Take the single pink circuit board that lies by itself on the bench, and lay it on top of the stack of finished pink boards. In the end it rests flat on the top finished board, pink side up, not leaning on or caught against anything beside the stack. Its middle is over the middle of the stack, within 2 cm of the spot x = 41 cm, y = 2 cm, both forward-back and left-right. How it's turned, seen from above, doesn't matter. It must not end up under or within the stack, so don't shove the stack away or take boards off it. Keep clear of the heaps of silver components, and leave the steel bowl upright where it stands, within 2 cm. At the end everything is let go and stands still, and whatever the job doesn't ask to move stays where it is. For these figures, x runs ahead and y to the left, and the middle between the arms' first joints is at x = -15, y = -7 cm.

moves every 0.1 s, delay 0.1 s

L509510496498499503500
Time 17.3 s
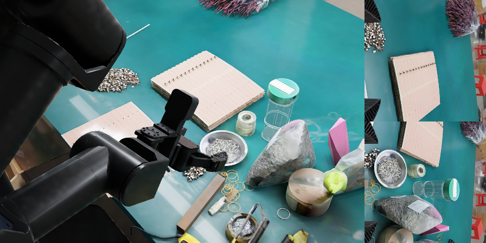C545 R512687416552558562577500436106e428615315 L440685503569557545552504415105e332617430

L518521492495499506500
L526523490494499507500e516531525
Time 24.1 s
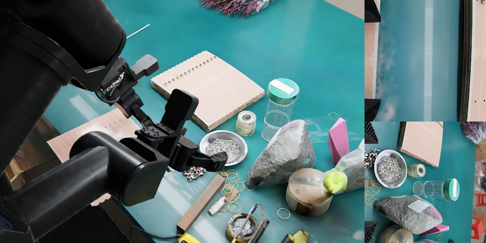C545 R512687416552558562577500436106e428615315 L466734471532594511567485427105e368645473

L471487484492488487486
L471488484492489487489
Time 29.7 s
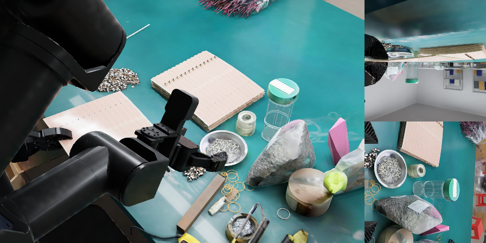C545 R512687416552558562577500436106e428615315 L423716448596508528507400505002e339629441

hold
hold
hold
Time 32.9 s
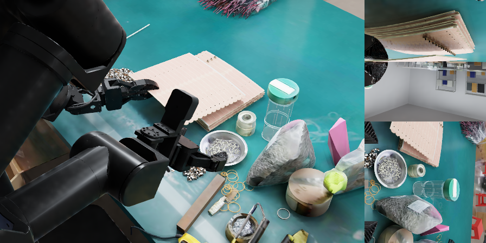C545 R512687416552558562577500436106e428615315 L479717500594508532506401508002e366647463

L524507521
L530505526
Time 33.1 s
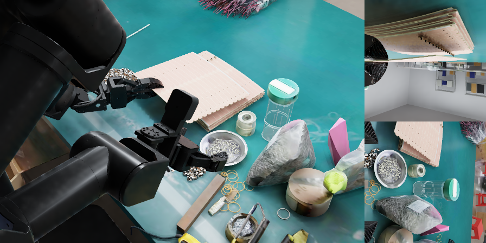C545 R512687416552558562577500436106e428615315 L484719504594509532506401509002e372648465

L530507525
L529510523
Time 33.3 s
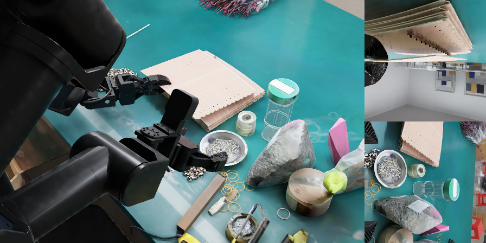C545 R512687416552558562577500436106e428615315 L490720509594509532506401509002e380649468

L519509516
L510506509
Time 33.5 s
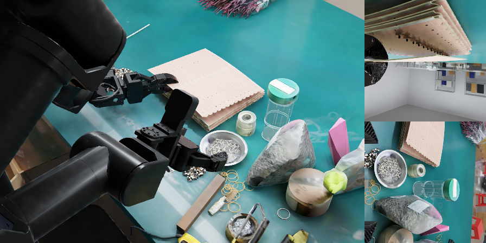C545 R512687416552558562577500436106e428615315 L494722513594508532506401508002e386649471

L503504502498499504514
L502501500498499508509
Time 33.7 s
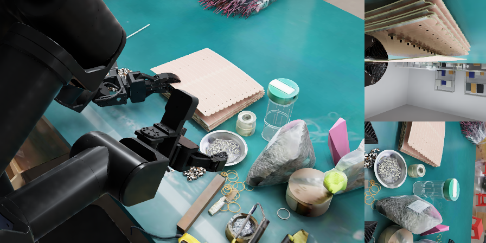C545 R512687416552558562577500436106e428615315 L495724513594512532509401510004e386649471

L499496500498500511519e470497504
L496497500497500514513e468495507
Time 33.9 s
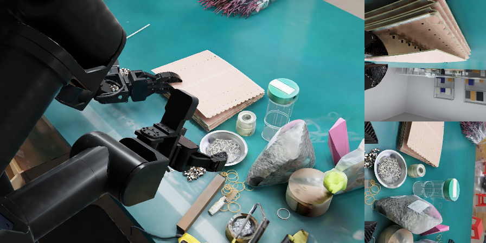C545 R512687416552558562577500436106e428615315 L495723514592519533517402511013e382648472

L494497494497501513516
L492498492497501512510
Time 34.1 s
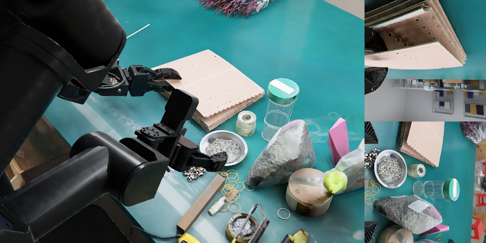C545 R512687416552558562577500436106e428615315 L494722514590529532526404513023e376647473

L485501493498501508508
L481501494499500504500
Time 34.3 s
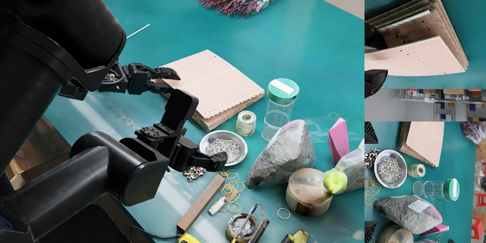C545 R512687416552558562577500436106e428615315 L492722512589535531532406514029e372647472

L475507492499499503500
L474507491
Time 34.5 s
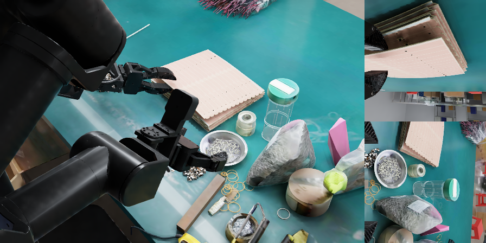C545 R512687416552558562577500436106e428615315 L487723511588537531534407515031e368646472

L469494490
L465481489
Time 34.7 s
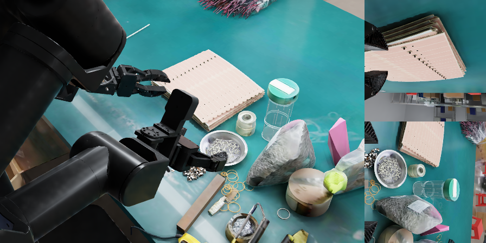C545 R512687416552558562577500436106e428615315 L482722509588537531534407515031e362644471

L465466488
L466458488
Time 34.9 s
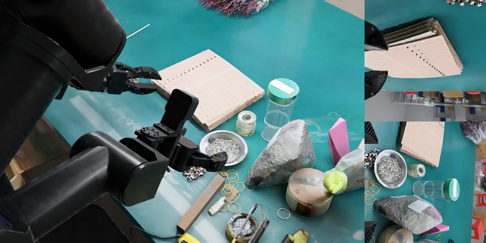C545 R512687416552558562577500436106e428615315 L477717507588537531534407515031e356641470

L480472493
L492493497e491495493
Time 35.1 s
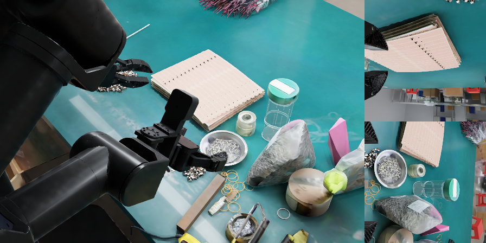C545 R512687416552558562577500436106e428615315 L470708505588537531534407515031e347637469

L498502500e500501493
L498503501
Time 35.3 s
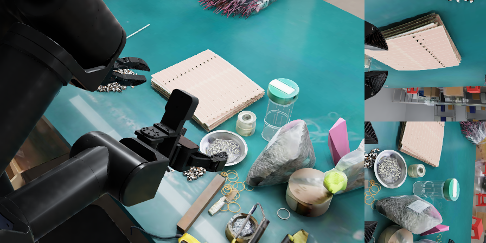C545 R512687416552558562577500436106e428615315 L470708505588537531534407515031e346636469

L498503500
L499503500
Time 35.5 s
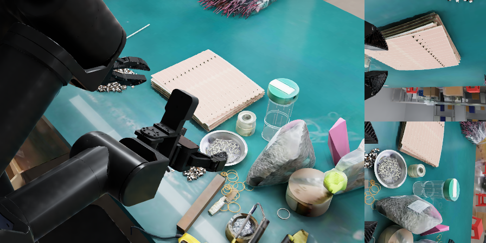C545 R512687416552558562577500436106e428615315 L470708505588537531534407515031e346636468

L499503500
L499502500
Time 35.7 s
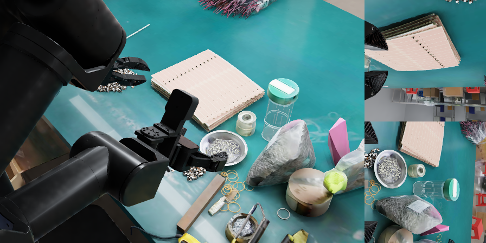C545 R512687416552558562577500436106e428615315 L470709505587537531534407515031e346636468

hold
hold
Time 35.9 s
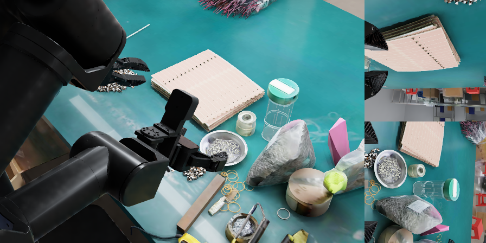C545 R512687416552558562577500436106e428615315 L470709505587537531534407515031e346636468

hold
hold
